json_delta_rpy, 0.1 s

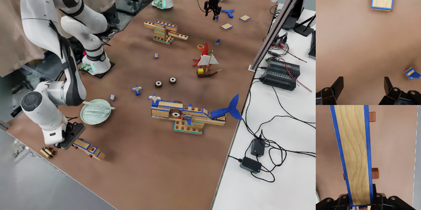R 300 -1064 93, -1 0 -100, 0 -100 0, 32. L 536 257 153, 1 2 -100, 93 -37 0, 74. Camera 838 -1160 901, -28 50 -82, 88 48 -1

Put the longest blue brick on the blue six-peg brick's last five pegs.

{"right": {"grip": 0.00}, "left": {"position": {"x": 21.3, "y": 31.3, "z": -9.2}, "rotation": {"roll": -0.1, "pitch": 0.0, "yaw": -1.1}}}
